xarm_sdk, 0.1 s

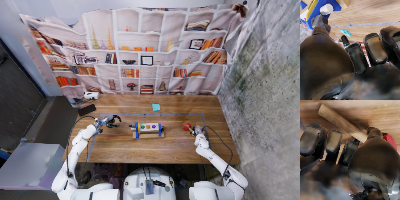R 572 -394 16, 40 39 -83, -71 70 -2, 27, tips 43 -148 238, 45 -183 236, 36 -146 143, 59 -145 137, 72 -151 119. L 568 253 181, -8 -73 -67, 99 1 -13, 31, tips -44 153 224, -44 196 223, -21 159 126, 2 160 127, 18 171 111. Camera -65 37 1289, 62 -3 -78, -2 -100 2
right.set_servo_cartesian([572.3, -393.6, 15.9, -178.9, 34.3, -133.9])
right.set_gripper_position(243)
right.move_thumb(42.7, -148.1, 238.1)
right.move_index(44.8, -182.7, 236.2)
right.move_middle(36.1, -145.7, 142.9)
right.move_ring(59.4, -145.4, 137.5)
right.move_little(71.8, -151.1, 118.6)
left.set_servo_cartesian([567.9, 253.2, 181.0, -169.1, 46.6, 98.6])
left.set_gripper_position(279)
left.move_thumb(-44.1, 153.0, 224.2)
left.move_index(-43.8, 196.1, 222.7)
left.move_middle(-20.7, 159.5, 126.4)
left.move_ring(1.8, 160.0, 126.6)
left.move_little(18.1, 171.4, 111.1)

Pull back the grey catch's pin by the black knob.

right.set_servo_cartesian([567.5, -398.5, 29.8, -178.8, 34.5, -133.8])
right.set_gripper_position(263)
right.move_middle(35.9, -145.9, 142.7)
left.set_servo_cartesian([568.0, 227.3, 171.9, -170.8, 53.4, 97.7])
left.set_gripper_position(286)
left.move_thumb(-44.1, 153.1, 224.2)
